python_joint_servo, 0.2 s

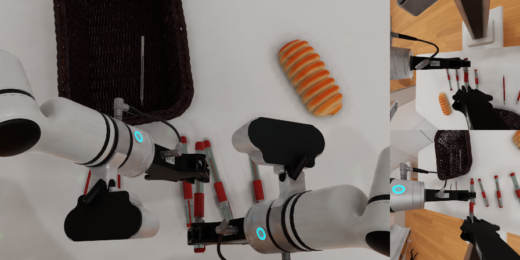R joints 32 102 -119 -115 59 83 64, 213 2 139, -1 51 -86, 5 -86 -51, 13. L joints -58 -80 -39 -94 91 -51 121, 296 8 138, 0 -51 -86, -1 86 -51, 12. Camera 150 -2 848, 28 2 -96, 2 -100 -1
right.servo_j([0.554, 1.784, -2.075, -2.005, 1.022, 1.451, 1.110])
right.gripper.move(0.013)
left.servo_j([-1.011, -1.400, -0.683, -1.637, 1.592, -0.895, 2.108])
left.gripper.move(0.012)

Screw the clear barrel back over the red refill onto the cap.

right.servo_j([0.332, 1.737, -2.033, -1.953, 1.166, 1.259, 0.825])
right.gripper.move(0.000)
left.servo_j([-0.787, -1.399, -0.755, -1.602, 1.445, -0.800, 2.418])
left.gripper.move(0.000)
